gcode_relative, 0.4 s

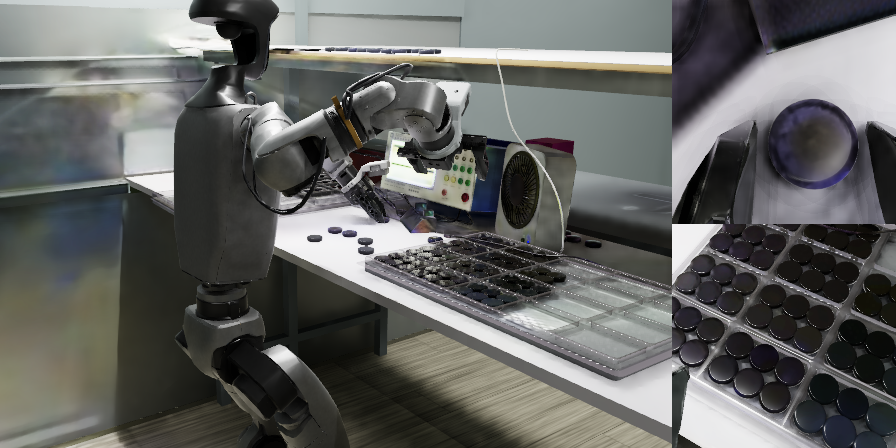R 162 -352 208, 70 37 -61, 46 -89 -2, 82. L 414 112 13, 45 -48 -75, -72 -69 2, 38. Camera -549 -1061 390, 56 79 -25, 81 -58 0

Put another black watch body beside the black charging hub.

T2 G91 G1 X-25.9 Y-1.9 Z27.6 A0.1 B-0.2 C-0.2 S44.5
